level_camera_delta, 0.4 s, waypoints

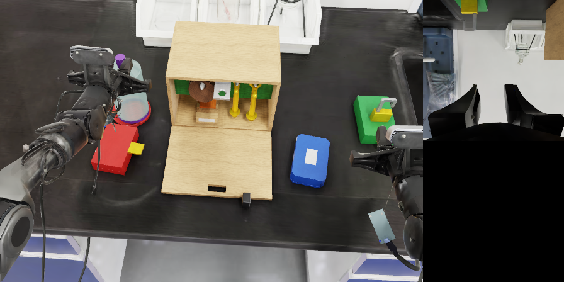R 319 593 422, 8 26 96, -100 1 8, 26. L -194 636 638, 16 26 95, -99 2 16, 20. Camera 816, 0 82 57, 100 0 0

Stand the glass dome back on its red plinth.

R500501500501500501500 L498496502507499502480
